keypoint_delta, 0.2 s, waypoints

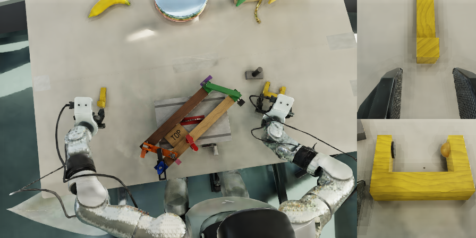R 330 815 202, 27 49 83, 95 -1 -31, 80. L -266 779 153, 2 76 64, 100 -1 -2, 33. Camera 833, 0 99 16, 100 0 0

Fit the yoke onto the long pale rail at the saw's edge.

R501505506497500500505501496 L500500500505500500496500500
